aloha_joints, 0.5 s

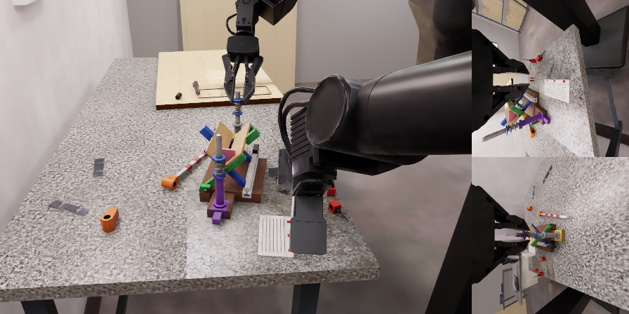R joints -117 -56 147 -105 121 6 -36, 402 -143 164, -3 70 -71, -100 -3 1, 25. L joints -26 88 -64 -135 -146 -14 26, 240 144 102, 6 -71 -71, 100 9 0, 25. Camera 242 755 499, 16 -86 -48, -98 -18 0
[-0.446, 1.534, -1.110, -2.362, -2.553, -0.250, 0.461, 0.24, -2.044, -0.981, 2.560, -1.835, 2.107, 0.100, -0.621, 0.24]

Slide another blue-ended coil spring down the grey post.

[-0.446, 1.534, -1.110, -2.362, -2.553, -0.250, 0.461, 0.25, -1.982, -0.957, 2.557, -1.796, 2.124, 0.137, -0.594, 0.00]
